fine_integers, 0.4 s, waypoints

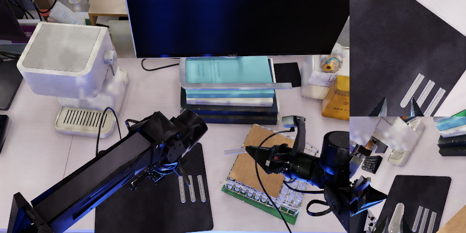R 350 -138 197, 52 79 -32, 42 -56 -71, 10. L 343 61 122, 26 11 -96, 62 -78 8, 21. Camera 3 -1 866, 54 4 -84, 2 -100 -4
34953,-13808,19678,-19911,-1474,-8658,1032,34295,6084,12206,-29133,-10411,-4527,2093

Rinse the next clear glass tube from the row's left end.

35440,-18482,19132,-21076,-4125,-8073,490,33428,4198,9958,-29860,-8607,-4437,1990
